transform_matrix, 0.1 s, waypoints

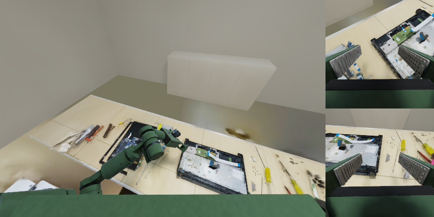R 221 -433 92, 79 -20 -57, -25 -97 0, 85. L 497 -113 111, 34 -54 -77, -84 -54 0, 85. Base. Camera 111 2 736, 75 1 -67, 0 -100 -1
right matrix: 0.556 -0.250 0.793 0.221 -0.145 -0.968 -0.204 -0.433 0.818 -0.002 -0.575 0.092; gripper: 0.085
left matrix: 0.414 -0.843 0.344 0.497 -0.648 -0.538 -0.539 -0.113 0.640 0.001 -0.769 0.111; gripper: 0.085
base: 0.000 0.000 0.000

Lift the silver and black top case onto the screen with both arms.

right matrix: 0.556 -0.250 0.793 0.221 -0.136 -0.968 -0.209 -0.433 0.820 0.008 -0.572 0.088
left matrix: 0.414 -0.843 0.344 0.497 -0.646 -0.538 -0.541 -0.113 0.641 0.002 -0.767 0.108
base: 0.000 0.000 0.001
